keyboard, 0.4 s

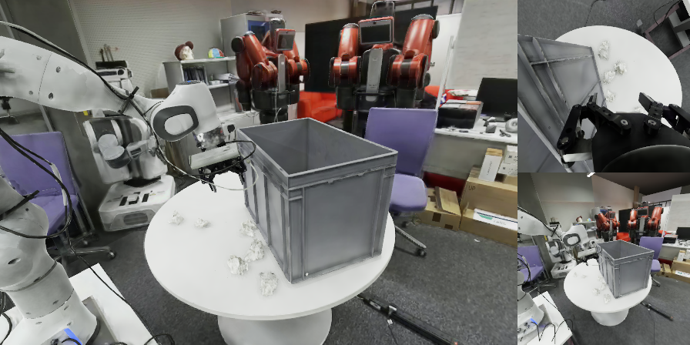R -125 389 749, 18 98 11, -98 19 -11, 86. Camera 742, -3 41 91, 100 7 0

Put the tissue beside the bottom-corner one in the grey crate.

> a4 f47 s1 k2 q1 j2
